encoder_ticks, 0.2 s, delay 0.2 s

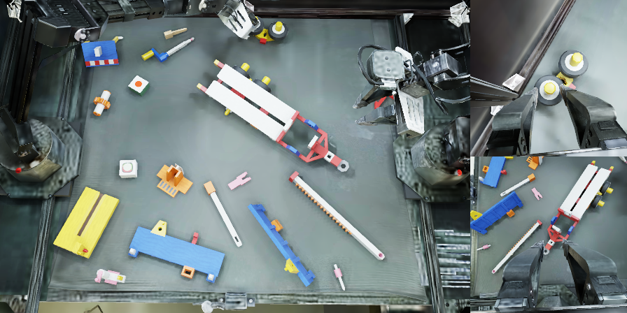R joints -2 -47 37 2 61 -2, 0 -221 271, 0 61 -80, 100 0 0, 24. L joints 38 33 -5 -14 16 18, 373 -33 56, 37 -60 -71, -85 -52 0, 31. Camera -362 5 993, 35 0 -93, 1 -100 0
2021,1517,2472,2070,2746,2026,24,2484,2428,1988,1890,2236,2248,31

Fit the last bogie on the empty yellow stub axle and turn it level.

2020,1517,2472,2070,2746,2026,24,2485,2429,1986,1888,2236,2251,0
